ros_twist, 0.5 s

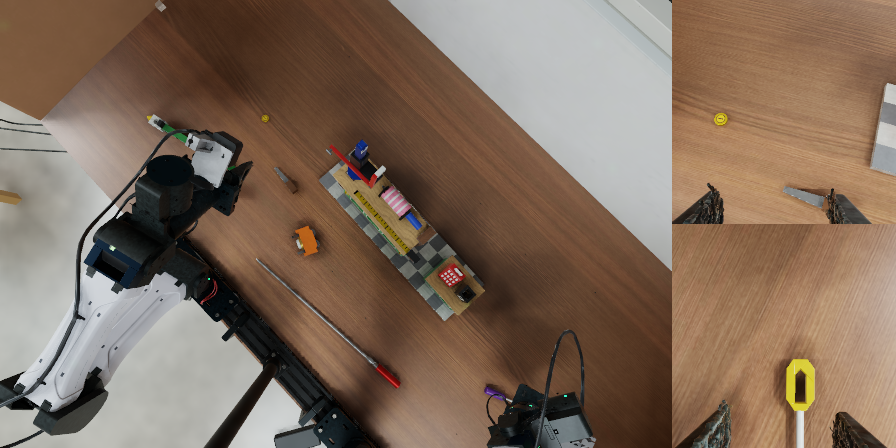R 320 -423 67, 26 -48 -84, -92 -38 -6, 38. L 236 309 228, 76 20 -62, 26 -97 0, 39. Camera 236 56 911, 7 8 -99, 72 -69 -1

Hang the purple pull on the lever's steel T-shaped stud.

right_twist: {linear: {x: 0.011, y: -0.022, z: -0.037}, angular: {x: 0.00, y: -0.01, z: 0.00}}
right_gripper: {position: 0.039}
left_twist: {linear: {x: 0.000, y: 0.000, z: 0.000}, angular: {x: 0.00, y: 0.00, z: 0.00}}
left_gripper: {position: 0.040}
